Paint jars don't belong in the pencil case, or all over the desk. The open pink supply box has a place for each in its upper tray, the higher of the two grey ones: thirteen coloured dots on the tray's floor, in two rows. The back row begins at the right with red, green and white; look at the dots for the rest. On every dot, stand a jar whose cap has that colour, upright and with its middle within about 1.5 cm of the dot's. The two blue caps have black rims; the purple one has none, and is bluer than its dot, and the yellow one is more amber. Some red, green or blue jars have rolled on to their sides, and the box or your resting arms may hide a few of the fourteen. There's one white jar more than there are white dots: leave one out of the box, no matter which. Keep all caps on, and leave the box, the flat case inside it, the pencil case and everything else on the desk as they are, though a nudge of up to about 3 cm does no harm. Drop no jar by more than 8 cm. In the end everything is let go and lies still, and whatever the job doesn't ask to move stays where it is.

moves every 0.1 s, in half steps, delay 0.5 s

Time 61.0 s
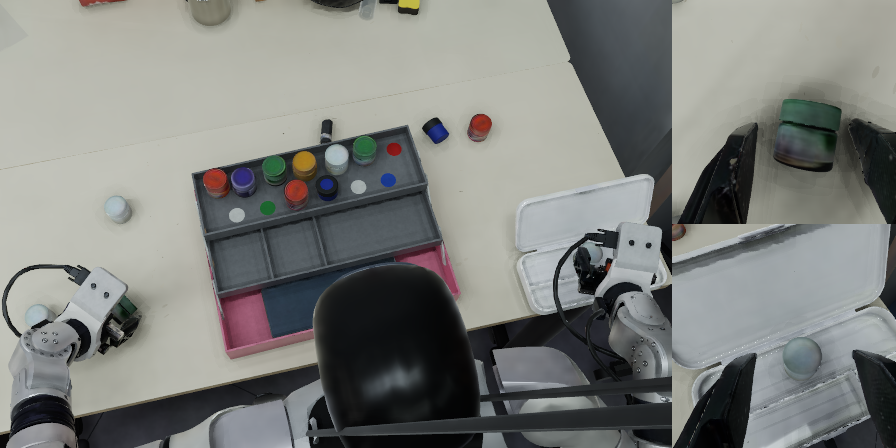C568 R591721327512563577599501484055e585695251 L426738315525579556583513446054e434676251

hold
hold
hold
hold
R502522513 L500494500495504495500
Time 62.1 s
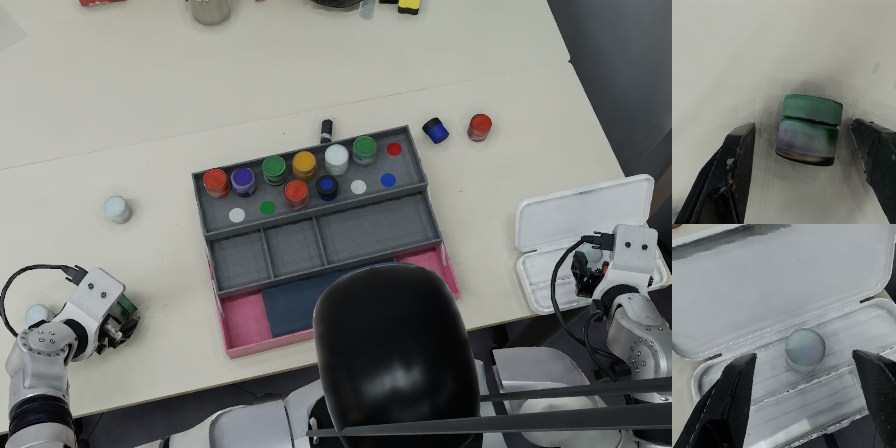C568 R590723327511565576599500486055e585695251 L426738314526579555583511445056e434676252

R504508503 L502488478434504518500
L504502480430502546500
L507510487433506563500
L504512491445512575500
L501510494455518577500
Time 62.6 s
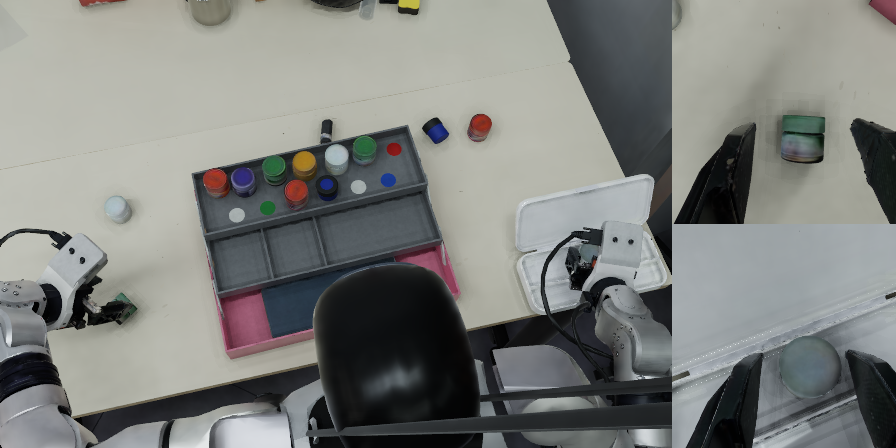C568 R592734332511565575599500485047e584700255 L426727316543584534575487435056e433677262

L497508493468518561500
L499510494475518546500
L498510491485510526500
L500504498493508513500
L500500500499504506500
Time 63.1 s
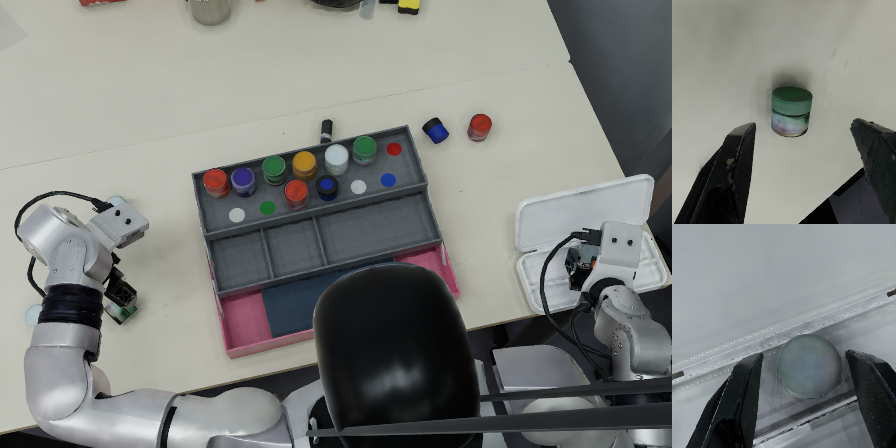C568 R592734332511566575599500485047e584700256 L428725316510599493576488436056e434675276

L501498504
L499498506
L499496506
L499498506
L501498504
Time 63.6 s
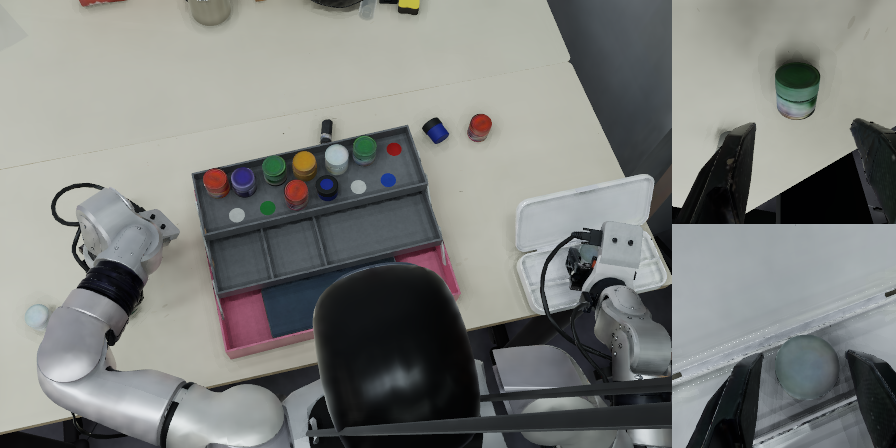C568 R592734332512565575599500485047e583700256 L427726314484597480572498431056e436673282

hold
hold
hold
hold
R500500500500500500475
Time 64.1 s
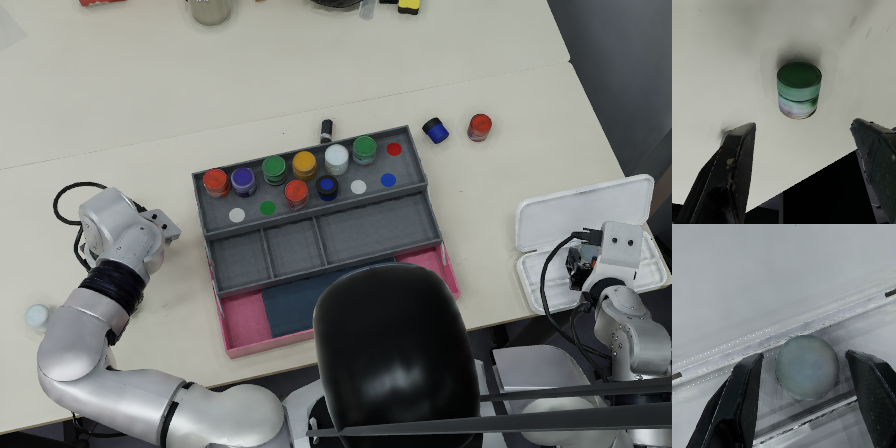C568 R592734332512565575599500485047e583700256 L427726314483597480572499430056e436673282

R500500500500500498475
R500500500500500498484
R500500500500500500490
R498500500500500500490
R498500500500500500490
R500486500
R500474500500498502490
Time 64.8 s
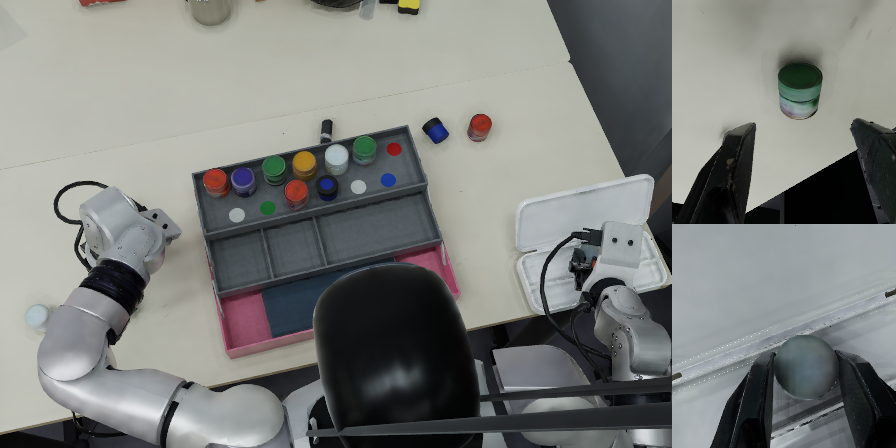C568 R592734332512565575599500485033e583700256 L427726315482597481572499430056e436673282

R498450502504496503490
R495432503506494501490
R477408506511484506490
R459390511515474509490
R423388518519462516490
R396392525523452521490
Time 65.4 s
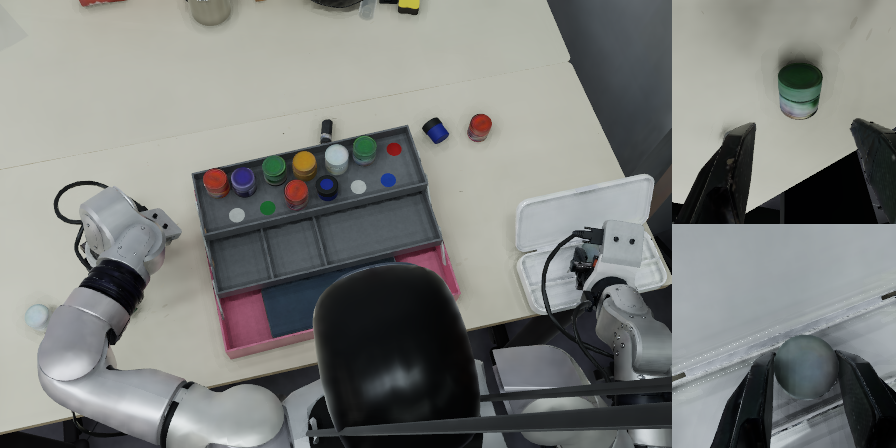C568 R592732332511565575599500485033e584699256 L427726315482597481571499430056e436673282

R371414529522444524490
R362430531522440524490
R354452530516440521490
R350468529511438516490
R348486529505438507490
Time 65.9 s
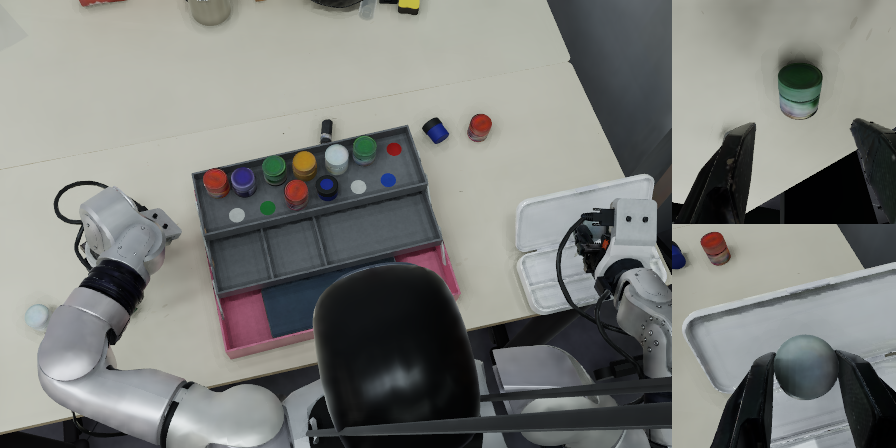C568 R584713335494558581600506503033e589694259 L427726315482597481571499430056e436673282

R354498528500440502490
R371512527497448493490
R381522527494454489490
R394532525491462482490
R400536524490466476490
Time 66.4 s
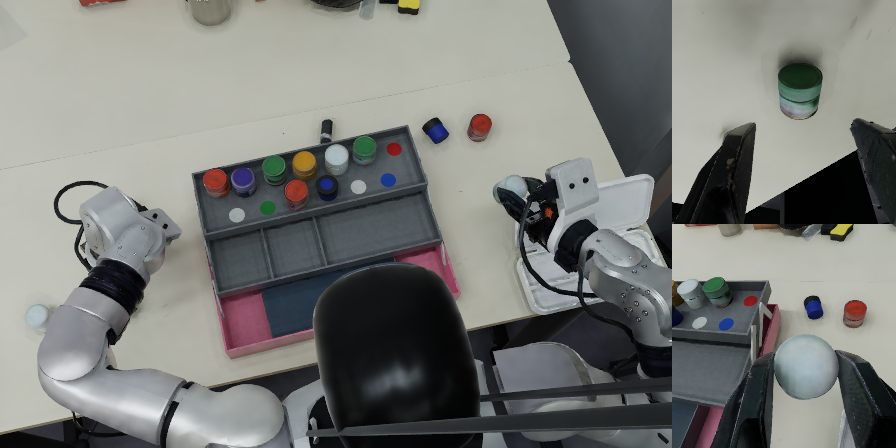C568 R554699343450542576586515548033e593693273 L427726315482597481571499430056e436673282

R410546522490472468490
R414550523489474463490
R437550521491482462490
R456546518492490464490
R483530513496496477490
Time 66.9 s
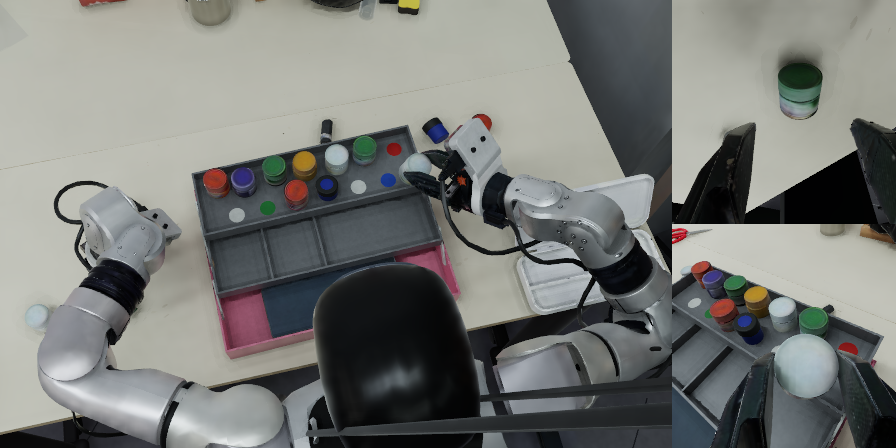C568 R526698349427544552561509578033e588689299 L427726315482597481571499430056e436673282

R496512511500500490490
R504496511
R502488511
R500488510
R500486510
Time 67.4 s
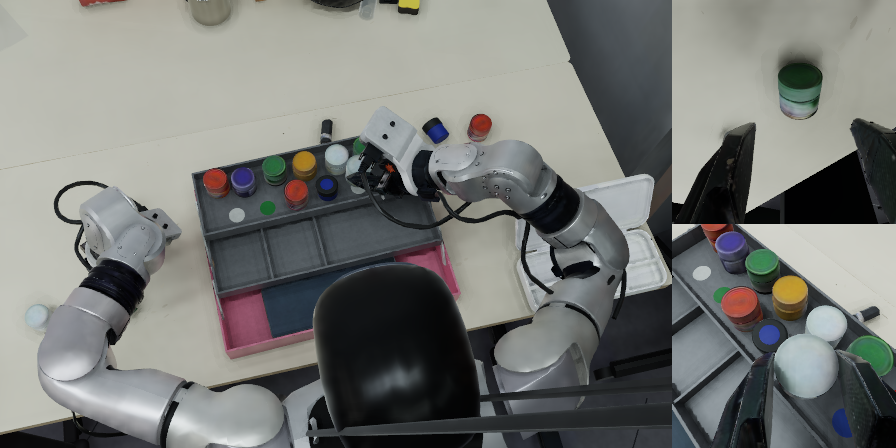C568 R509706352431564535547501588033e575685317 L427726315482597481571499430056e436673282

R500488510
R499490506
R499492504
R499494504
hold
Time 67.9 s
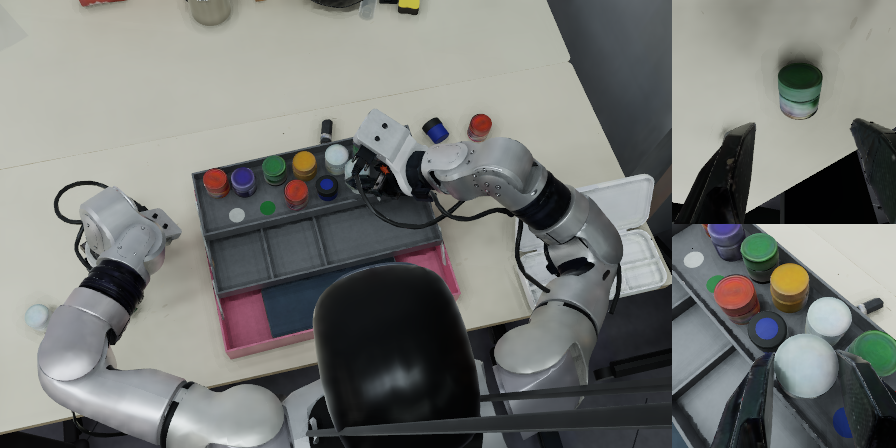C568 R509708353434566535547500588033e573685318 L427726315482597481571499430056e436673282

hold
hold
hold
R500518500 L498524500
R500536498 L498548502500502500500
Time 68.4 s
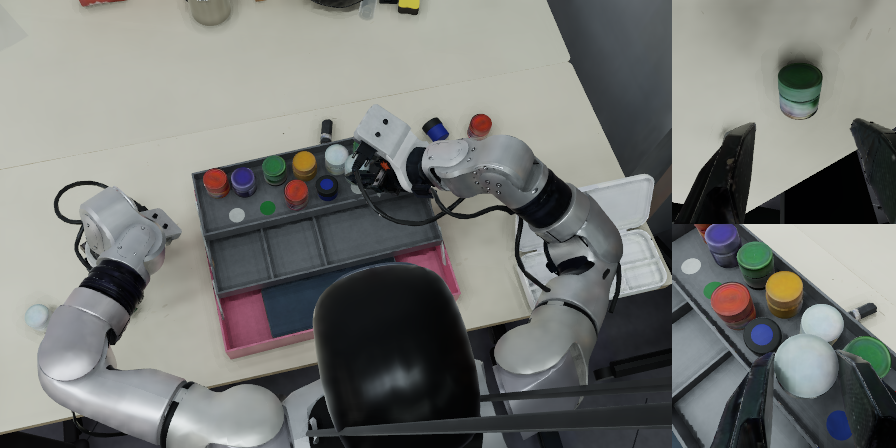C568 R509706354433565536548500588033e573684318 L427726315482597481571499430056e436673282

R500548498 L498566500500502498492
R497550495 L494566499502498498492
R495536495 L494550497502498498494e503514505
R495526493 L496532499e503504505
R495514493498498500514 L497516493
R493508493498498500509 L496510491
R493506493498498500506 L499506494
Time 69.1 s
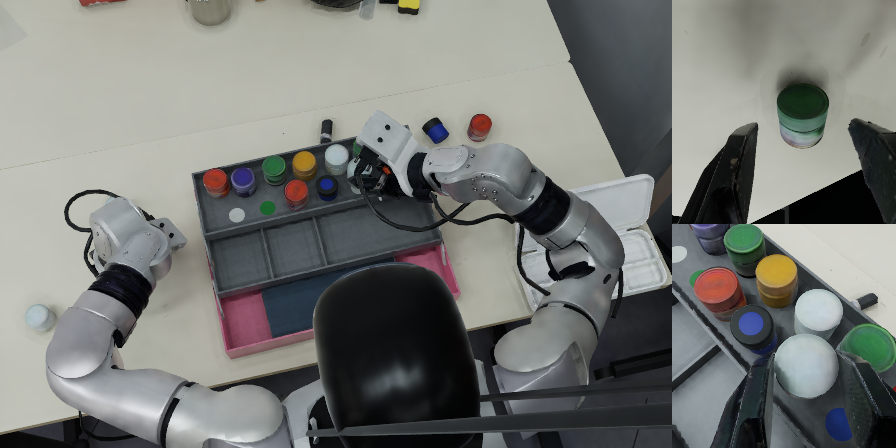C568 R510712355434565537549500587033e574687317 L427734314481596480570499428051e437677283

R497506493 L499504494
R497506493 L499504494
R497506493 L499502496
R499506494
R499504496
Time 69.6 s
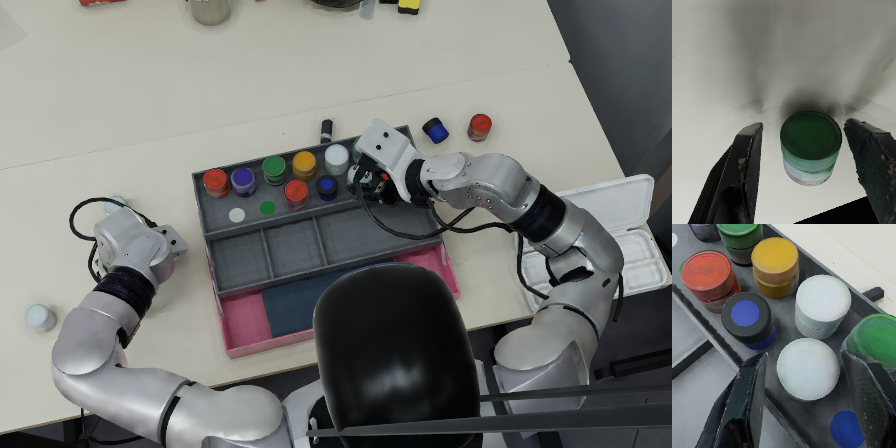C568 R510715355434565537549499587042e574689316 L427739315482597482570500428048e437679284

R499502496
hold
hold
hold
hold
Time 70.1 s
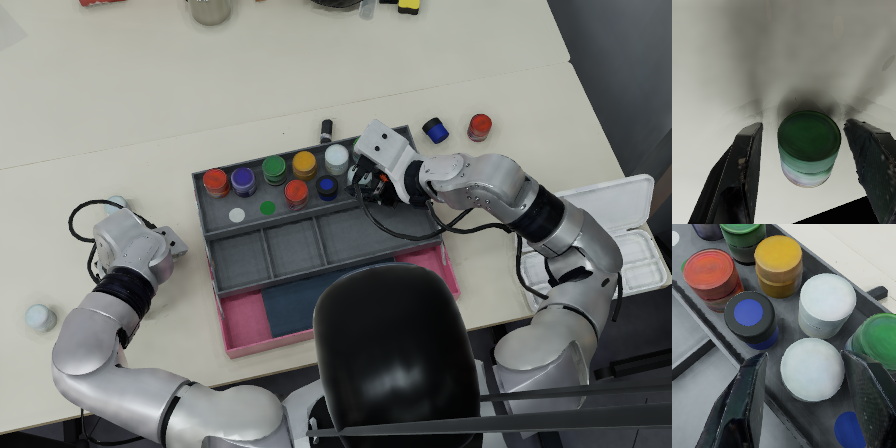C568 R510716354434565537548500588042e574689316 L427740314482597481570499429048e437679283

R500488502 L500500500500500500475
R499474504 L500500500500500500475
R501452504502500502500 L500500500500500500485
R503438505 L500500500500500500491
R533448520498510500500 L502478500502500500491
R557460533494518497500 L504456503504498501491
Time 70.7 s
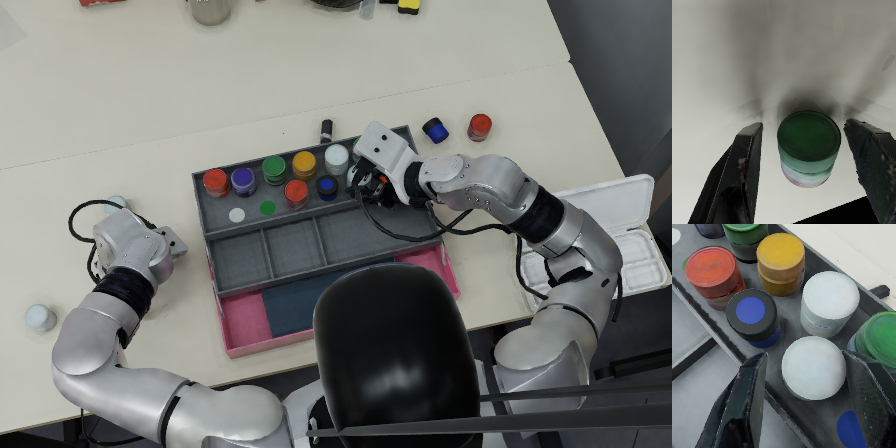C568 R510716354434566537548499588042e574689316 L427740314482597481570499429043e437679283

R594484554489534496514 L518420514520486493490
R610498563487544495514 L532402522533476488490
R621512571485552495509 L562392538546472470490
R625522572485556493500e523478488 L590394553555476457490e494462479
R629530573485560491500e516482493 L610408565557490446490e497484485
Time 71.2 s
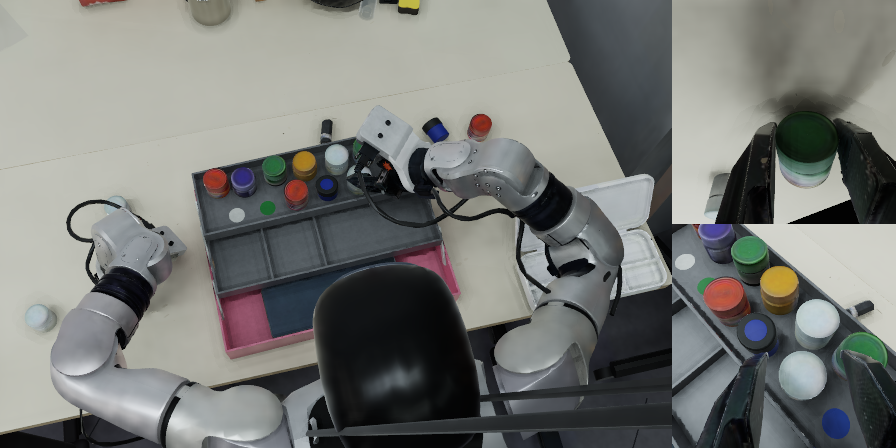C568 R512707355435566538549499587042e574685317 L426738314482597482571500430032e437678283

R629538573486564489500 L619422569556504439490
R614546564485564491500 L624440574558518440490
R612554564486566487500 L627442581566524441490
R589552547488554488500 L627446583575524445490
R569546535490542488500 L623448582581520448490
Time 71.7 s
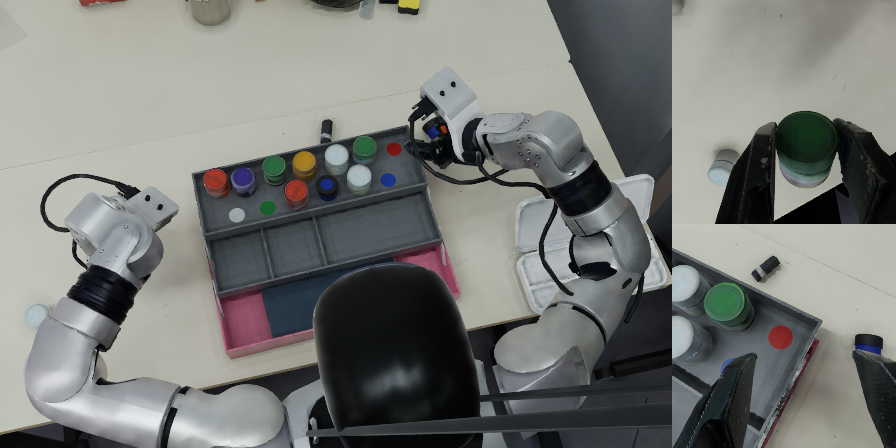C568 R535709368454573550576503565055e578681315 L436718321500600508582505443032e435671278

R541526518496524491500 L610454578583506450490
R522510510499512494500 L596458573578494452490e544612484
R511496506 L569466554560486460490e544588482
R505496505 L550470540544484470490
R506496503 L529478520526490482490
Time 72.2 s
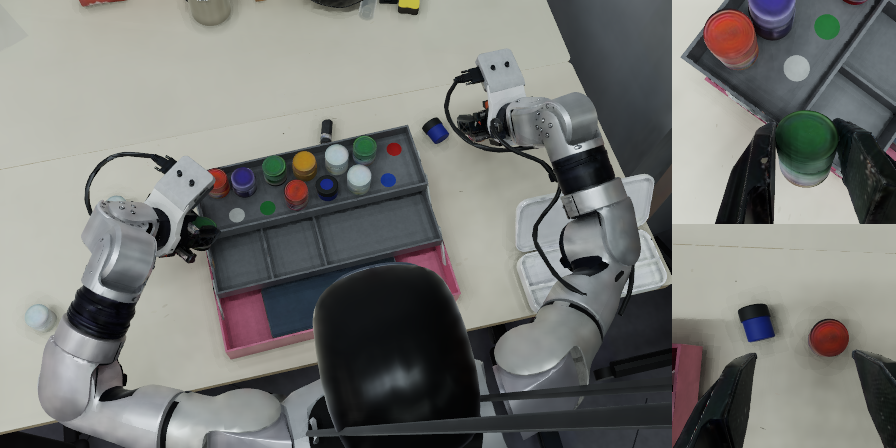C568 R555719379482582555596502528055e576681317 L462711336543580543576494435032e436682277

R505496505 L515482509516496493490
R503494505 L506486503510500500490
R504496503 L506488501506502501490
L508490500
L508492500
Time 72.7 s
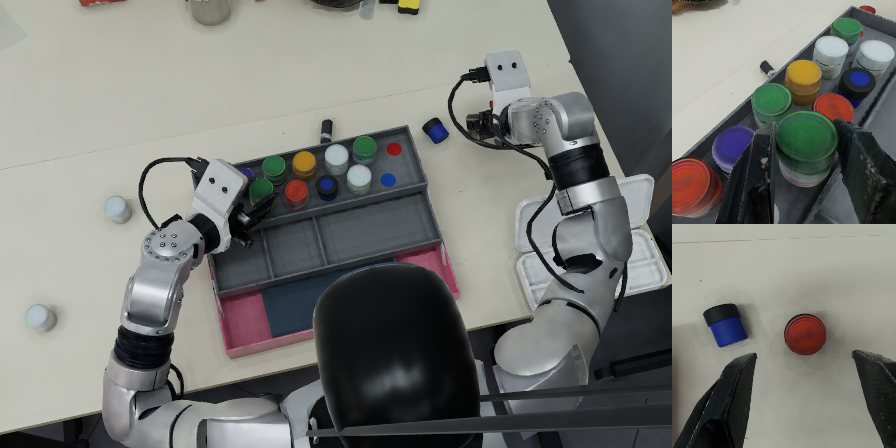C568 R558722380489583554598500520055e574681318 L479709348557540571579497439032e444702274

L506496499
L504496499
hold
hold
hold
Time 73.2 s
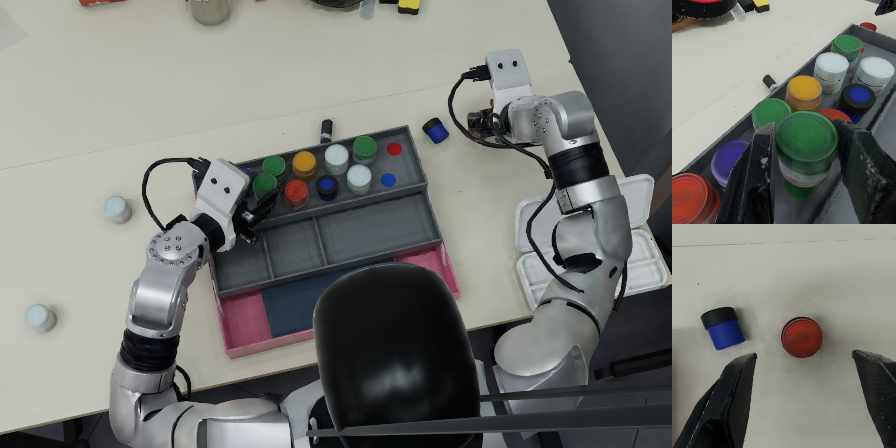C568 R558722381490583555598499520055e574681318 L480707349557536574580498440032e445704274

hold
R500522510 L498518502
R498544520 L495536503
R501564525500500498492 L495548503
R498568524500500498492 L498548502
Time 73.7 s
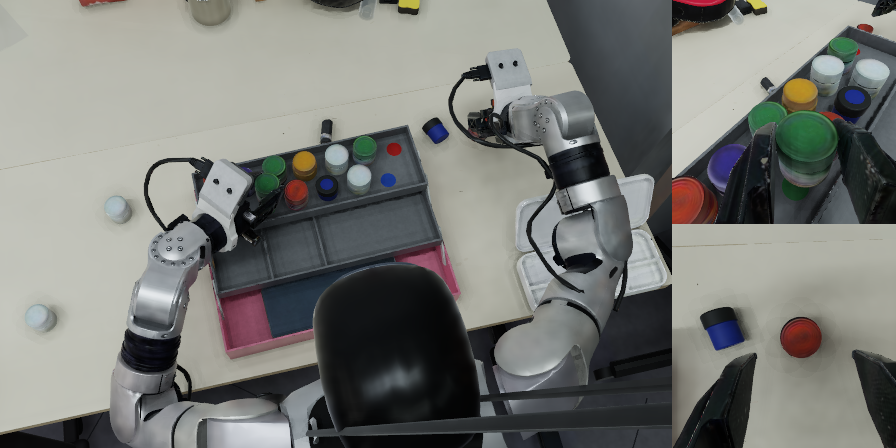C568 R558722381490583555598499520055e574681319 L481706349557536574579499439032e445704274

R500550520502500498494 L500536500
R501536514 L500526500
R502516509 L502514500500500500514
R499508504 L500508500500500500509
L500506500500500500505
L500506498
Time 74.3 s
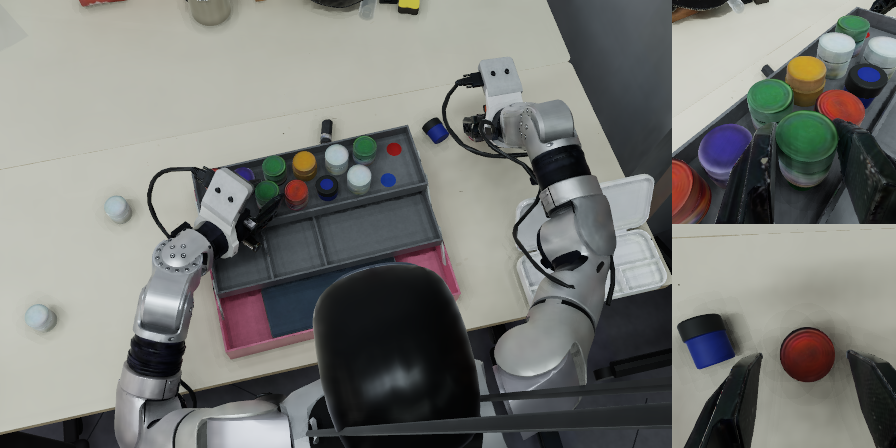C568 R557732384488583555598500520048e570683320 L480714349557536574580499439032e446706271

L498506498
L500506498
hold
hold
hold
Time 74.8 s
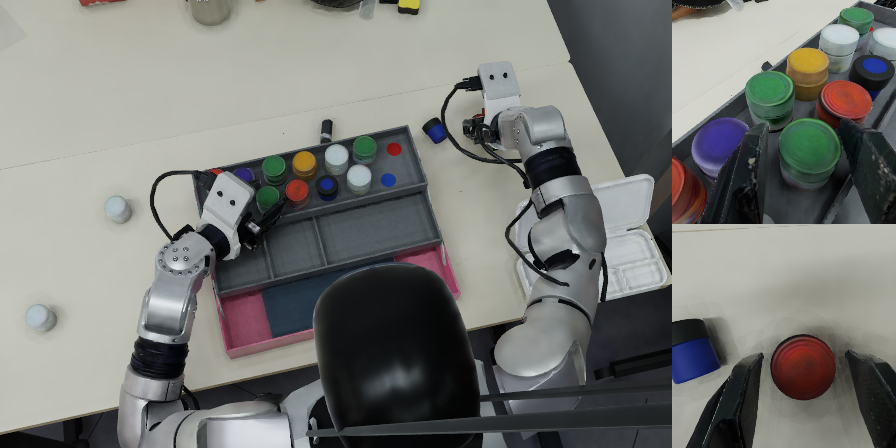C568 R558735386489582556598500519047e568684321 L480715350557535575579500439041e447707270

hold
R498500500500500500475 L500486500
R498498500500500500475 L502472500
R498498500500500500484 L494450499
R498498500500498500490 L488436498
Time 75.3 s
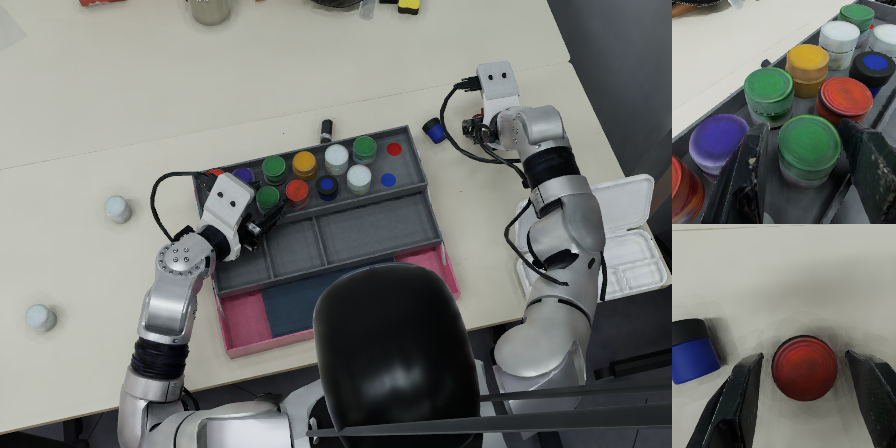C568 R558735386490583555598499520047e568684321 L480716349557535574579500439040e447707270

R498478500500498502490 L440454497492482500516
R498456500500496502490 L399476495482468501516
R487420492500484502490 L358502496471448503510
R472398485502472502490 L342518497465436502500
R443392467502456502490 L336534496465428504500
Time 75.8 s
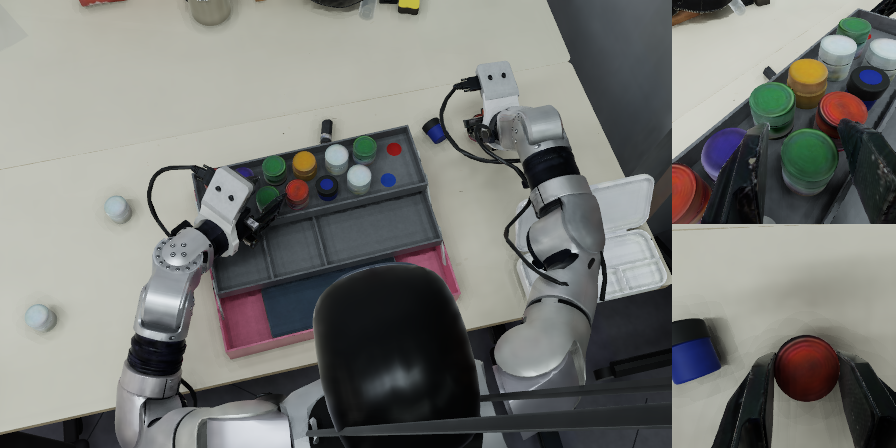C568 R558735386490583555598499520032e568684321 L480711350556535575580500440040e446705272

R419400452500444502490 L334542493464426506500
R396422438498436502490 L341554491470428507500
R385442430496436501490 L345562491476430510500
R381470427494438499490 L381562492484446509500
R385484430496442499490 L417552497491460506500
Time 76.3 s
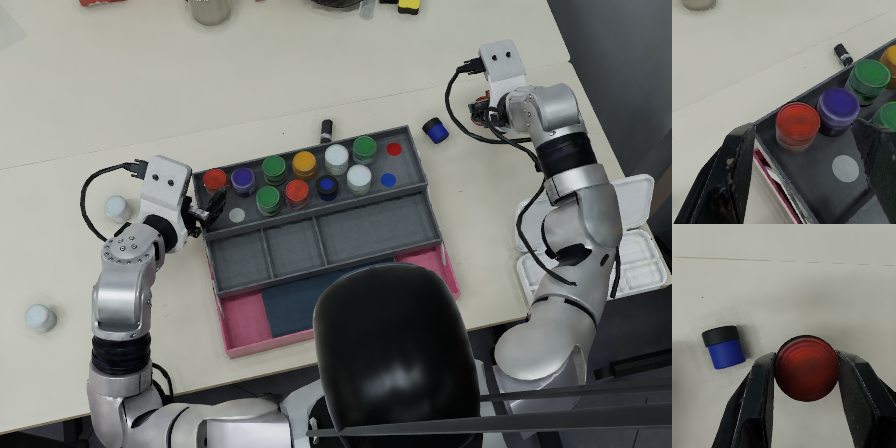C568 R556720385483582555595499530032e571678321 L455709350530549582594495468056e442700273

R405502444496454497490 L456528498497480506500
R427510456498464498490 L478512498499490504500
R462508477498482500490 L490498500
R483502491500492502490 L494496501
R496496501 L498496502
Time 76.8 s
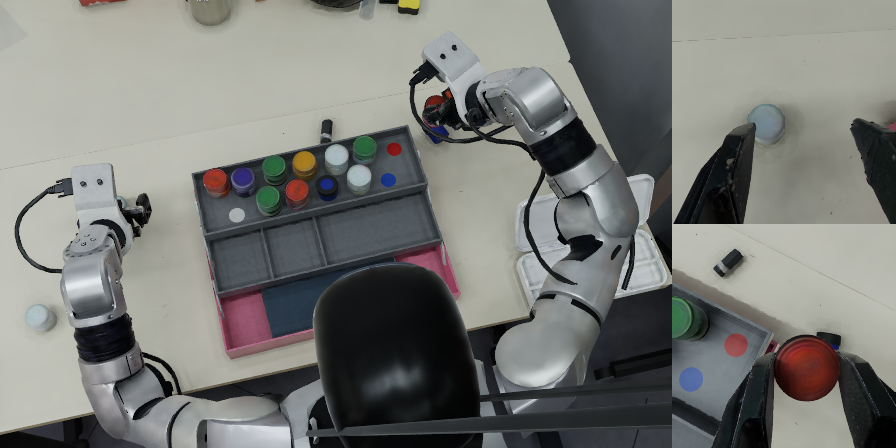C568 R534705374461582542572499570032e571670321 L426722349490565576599497515056e442700276

R498496502 L498496502
R499496504 Le493492497
R499494504 Le493492497
R499496504 L506498501
R500496502 L504502499
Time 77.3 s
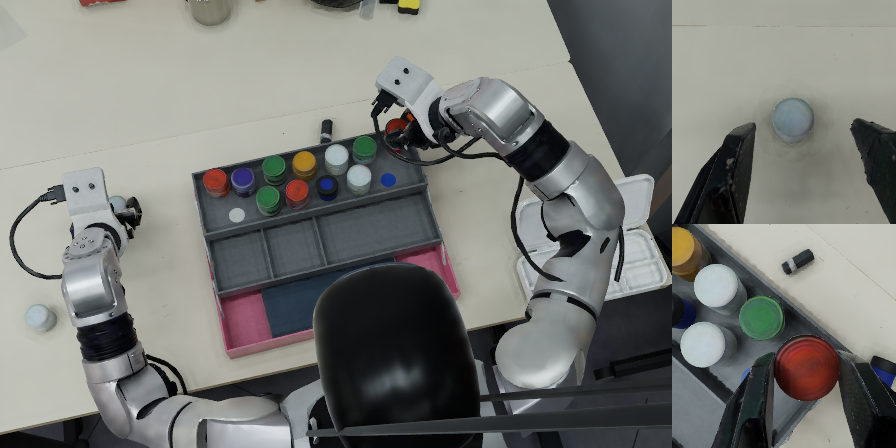C568 R523706367454583532557499582032e568670323 L422725349484565574598499522056e443701276

hold
hold
hold
hold
hold
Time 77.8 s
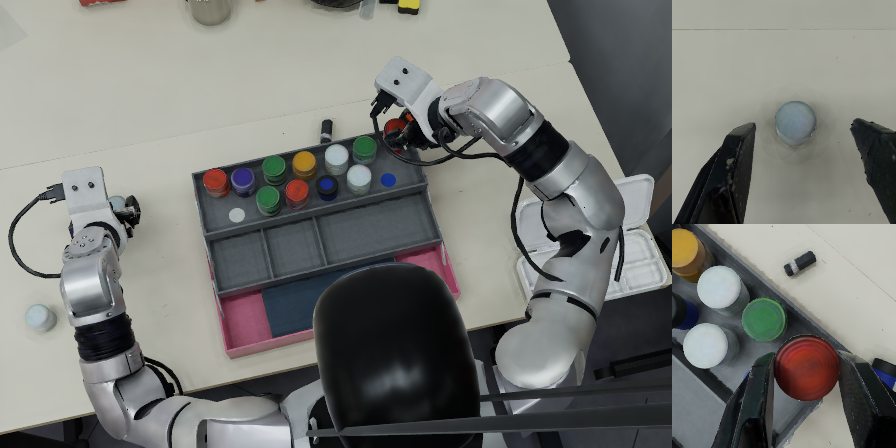C568 R523706367454583532556500583032e568670323 L421724349483565574598500522056e443700275

R501518504 L494520511
R503536507 L488540522
R501546506 L484560530498500500491
R500548502 L488566530498500502491
R498536502 L492554523498500502495
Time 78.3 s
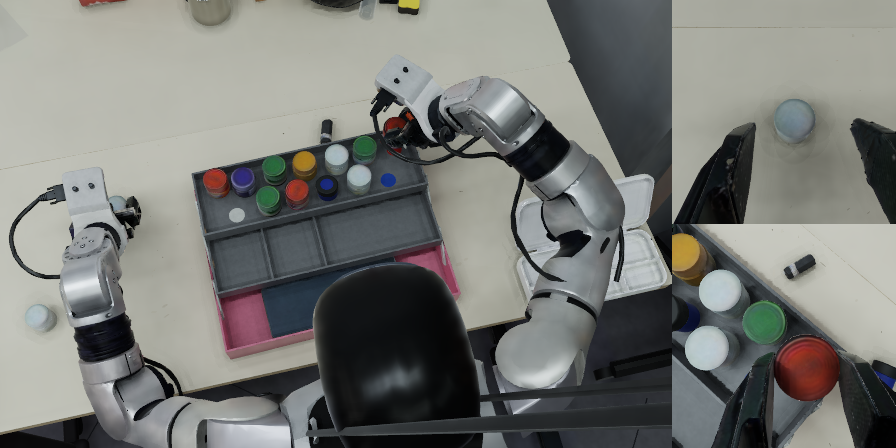C568 R523706367453582532556500583032e568671323 L422724349484565574598499522056e443700275

R496524501 L495538515
R496512499502498498514 L497518507
R498508500500500498509 L501508506
R498506498500498498506 L501502504
R499504496
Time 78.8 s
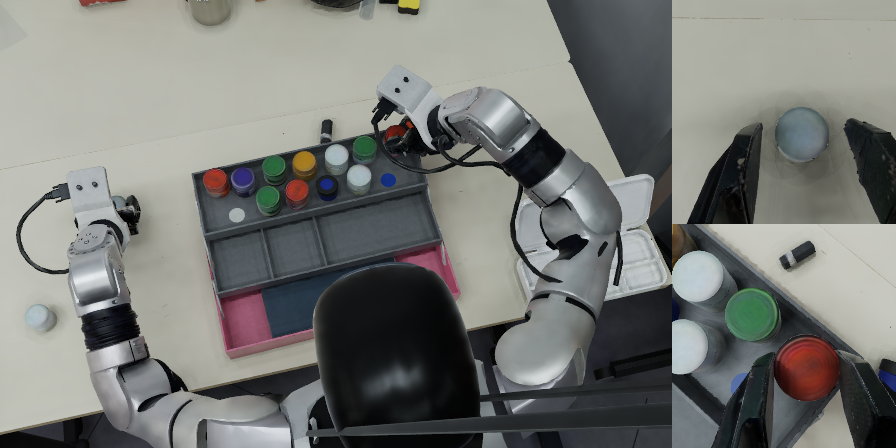C568 R523713368453583532557501582032e569674323 L420733353484565574598498522048e444701278

R500504498
hold
hold
hold
hold
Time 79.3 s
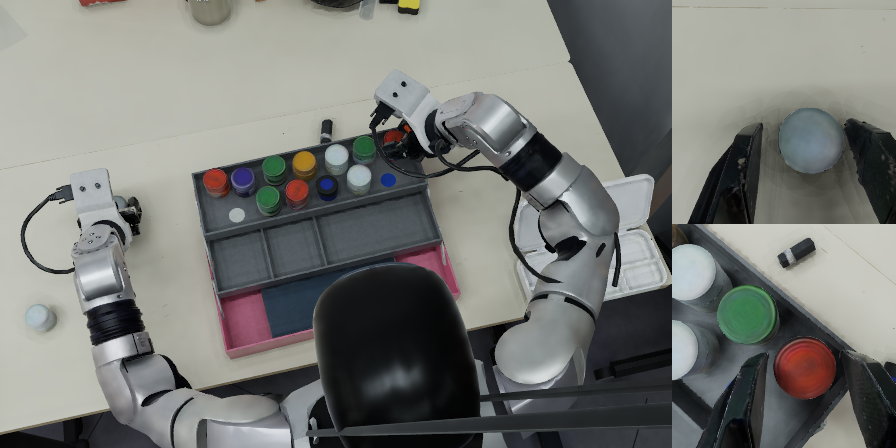C568 R523715368454582533557499582041e569675322 L419737354484566574597499523048e445701279

hold
R500488500 L500500500500500500475
R500476500 L500500500500500500475
R500454498502500502500 L500500500500500500485
R500442498 L500500500500500500491
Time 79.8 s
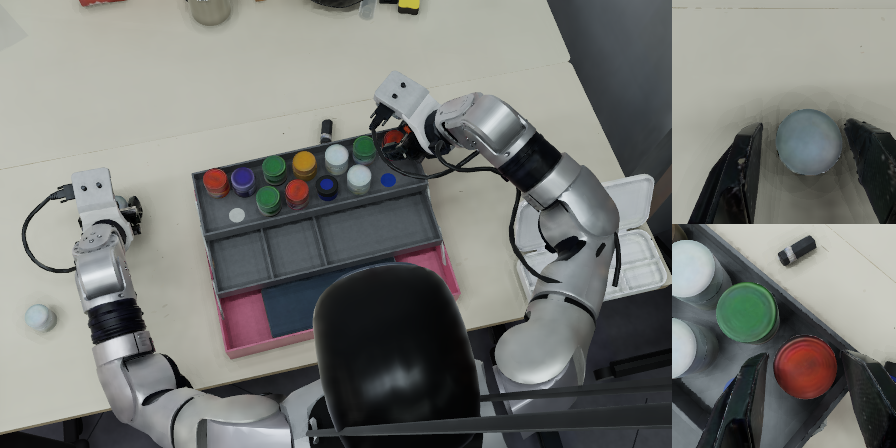C568 R523715368454583532556499583041e569675322 L419737355484566574598499522048e445701279

R524446515502510509515 L502478500500502500491
R547462531504520509515 L502458500500502500491
R576504551506534509509 L517424497502512500490
R588540563506542509500 L531398498504520499490
R580574560505544507500 L560388493504534499490
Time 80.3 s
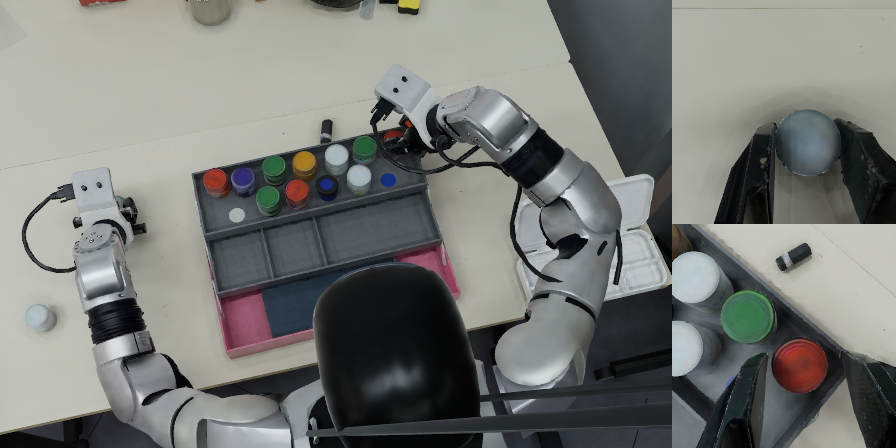C568 R523711369454582534556498583041e569673322 L419737355484566574598499522033e445701279

R569588554505540505500 L585392490504544499490
R540578536503530505500 L609408482502552498490
R522562524503520505500 L622420480502556498490
R510530514504512503500 L633442476500558498490
R507512507502506502500 L637460475500558498490
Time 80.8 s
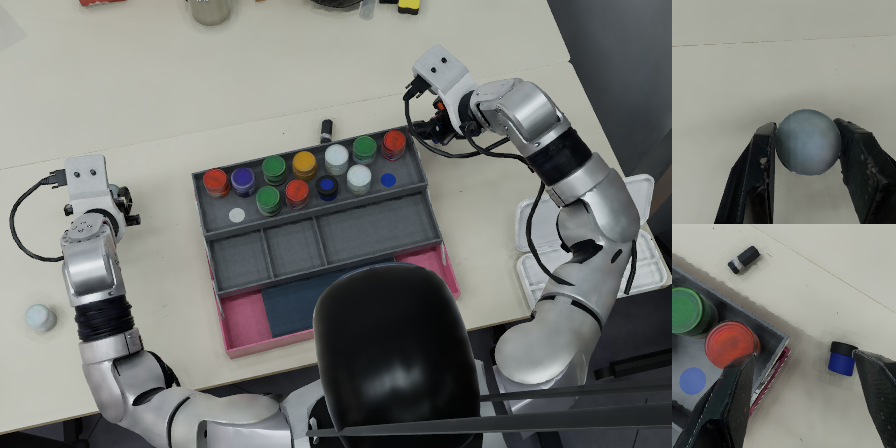C568 R536711376458579544571499570055e573674320 L422724354488565575599501514032e442697279

R501500504 L637486473498554498490
L631502474496550499490
L602520478492538499490e502498509
L570530483492524500490e500496502
L536524491494512499490
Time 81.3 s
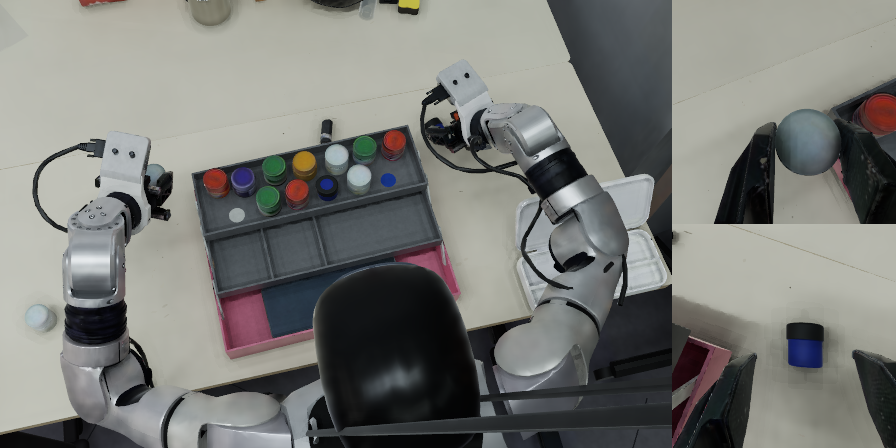C568 R543726381465578552582500557055e573682319 L445706351518563576597501476032e438690279

L519510495498506498490
L504502499
hold
hold
hold
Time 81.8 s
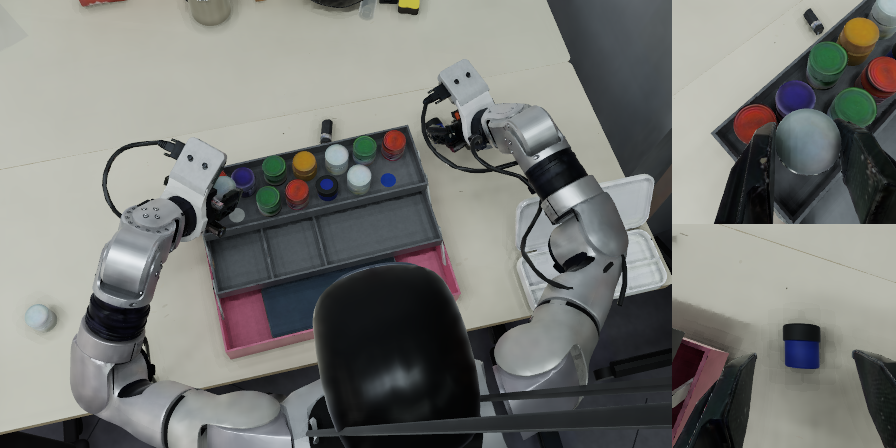C568 R543726381465578552583500556055e573682319 L467707347538565565586501449032e439689281

hold
hold
hold
hold
hold
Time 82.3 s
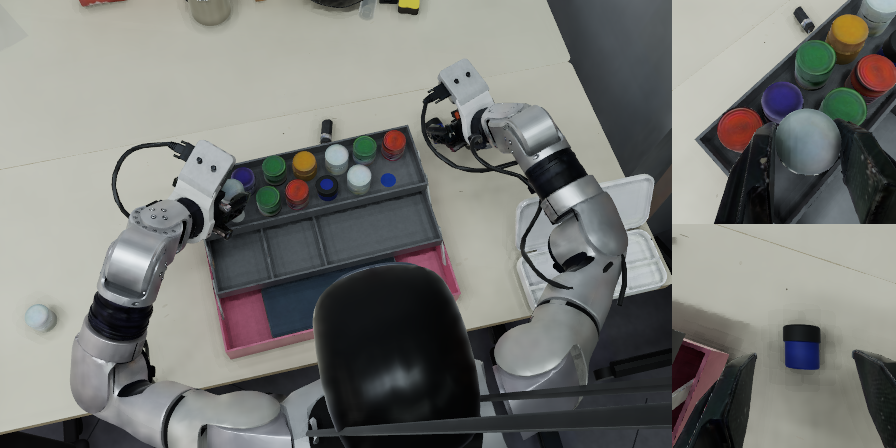C568 R543726381465578552583500556055e573682319 L469708347540566564585500447032e439689281

hold
R494520509500508500500 L500520498
R490540521500516500500 L500538498
R489556526500514498492 L502548500
R501562527501510496492 L503546505
R504548521503504496494 L505534505
R506536513 L504522503
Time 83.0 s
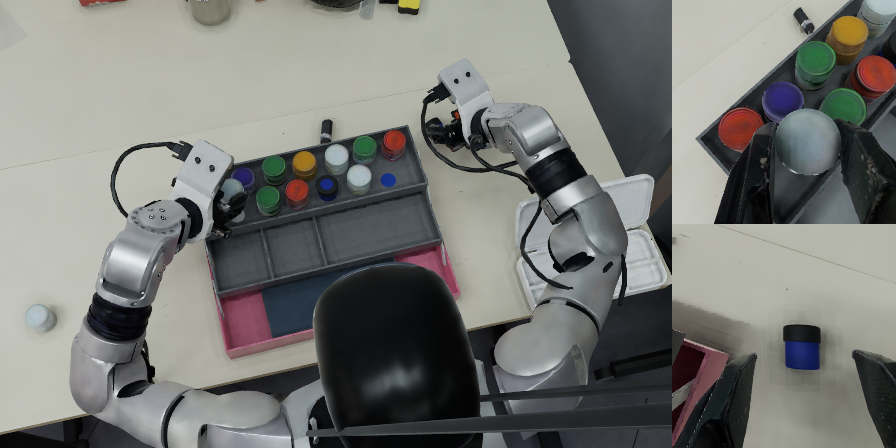C568 R543726381465578552583500555055e572682319 L469708347540565564585499448032e439690280

R507518505 L504510503502500500514
R504508501 L502506502500500500509
R504502501 L502502502500500500505
R502504498
R502504498
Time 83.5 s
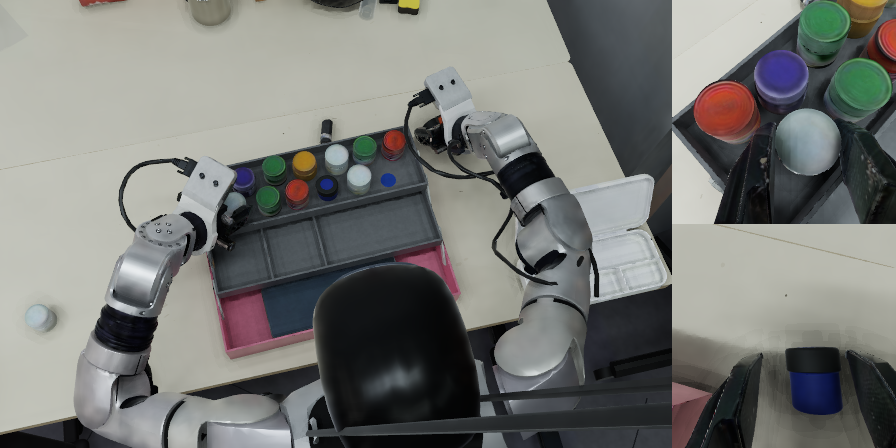C568 R539737386468577555587501549048e565687321 L469718346540565564585499448032e439693277

R502504498
R502504498
hold
hold
hold
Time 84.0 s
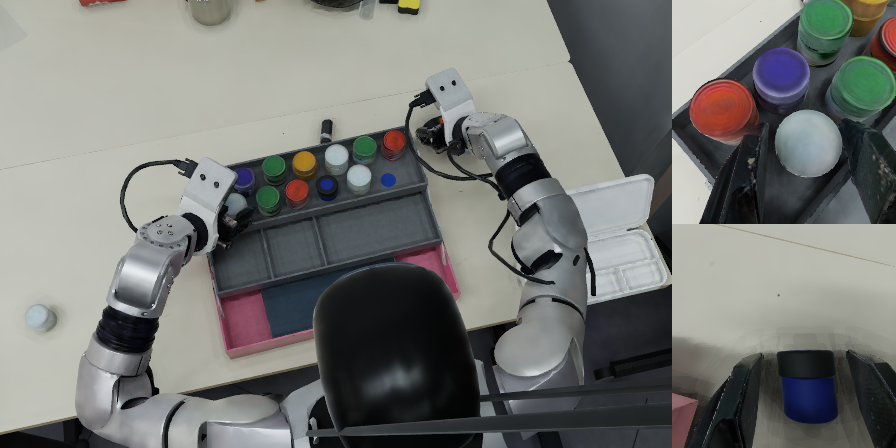C568 R540738386468577555587501549047e564687321 L469718346541565564585498448041e439694276

R500500500500500500475 L502488500
R500500500500500500475 L502476500
R500500500500500500484 L502454498501500496500
R500500500500500500493 L501440496503502494500
R502486500500500500493 L472444489503494496516
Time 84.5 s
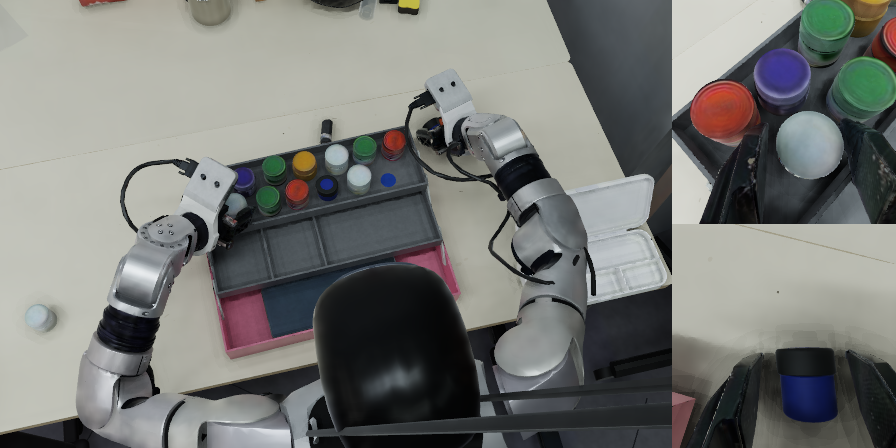C568 R540738386469577555587500550047e564687321 L469718347540565564585499448041e439694277

R506472503502500500493 L444456483500484498515
R508448501502500502490 L405474476503470496509
R507430503503502507490 L379484473505460495500e479480429
R502414498505500515490 L364490475509454496500e484486422
R499406494508498524490 L371484482515456497500
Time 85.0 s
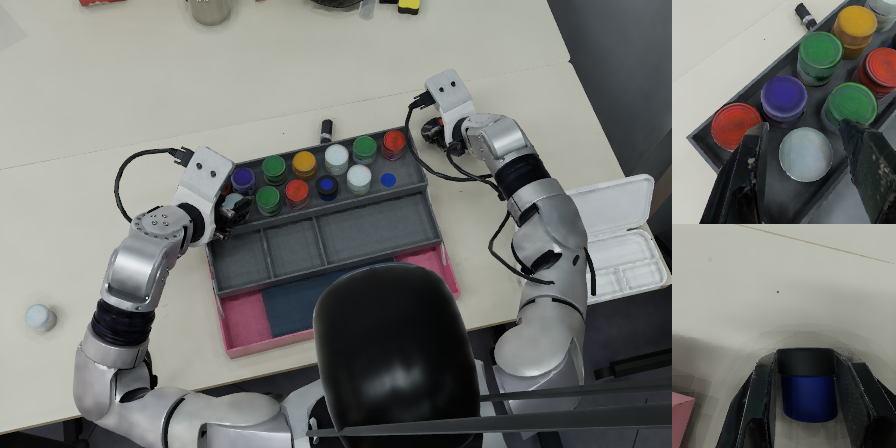C568 R540738386469577555587500550030e564687321 L468711347540564566586499448044e439691278

R499380473515490548490 L397490487515464497500
R499364453522482569490 L414492490514470501500
R501358421529466575490 L450490497510482502500
R493354405537456574490 L475492501506490501500
R503382387536448556490 L489494502
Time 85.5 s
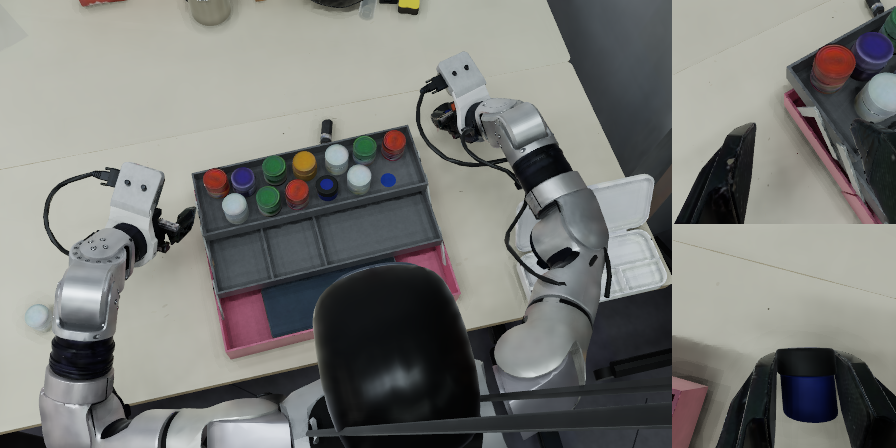C568 R543726387467575558587500550030e570683319 L446709341523564574596498471055e435688267

R504404379536446545490 L492498500
R514440370534444525490 L492498499
R521466366532442512490 L494498499
R526504371530444491490e520498428 L496498499
R529536375527446477490e512506435 L496500499
